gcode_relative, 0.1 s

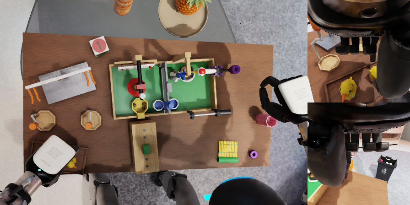R 335 -261 306, 39 12 -91, -88 -24 -41, 0, tips -29 -88 198, -26 -104 208, -11 -72 124, 12 -75 124, 33 -86 130. L 103 294 199, -16 -21 -97, 79 -61 0, 50, tips 3 70 202, 4 137 210, 10 76 122, 32 81 120, 54 87 122. Camera 314 189 1016, -4 -18 -98, 3 -98 18

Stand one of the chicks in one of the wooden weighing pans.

T2 G91 G1 X-0.8 Y-0.7 Z-2.1 A0.0 B0.0 C0.0 S56.7
